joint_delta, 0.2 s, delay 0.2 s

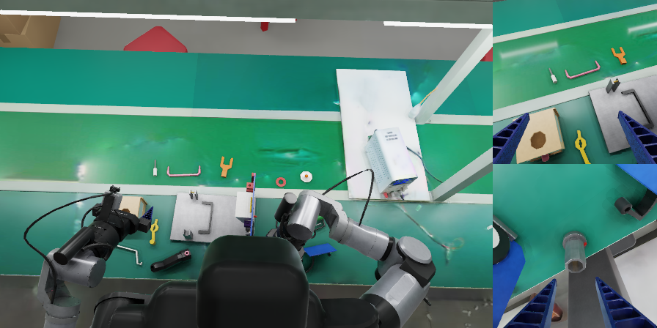R joints -45 -51 51 -119 -75 89 13, 207 -119 102, -21 15 -97, -57 -82 0, 46. L joints 25 37 27 -142 57 59 96, 339 317 229, 78 -22 -59, -27 -96 0, 103. Camera 30 -11 1227, 41 0 -91, 3 -100 1

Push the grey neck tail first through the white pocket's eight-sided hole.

R521517526520541474490499
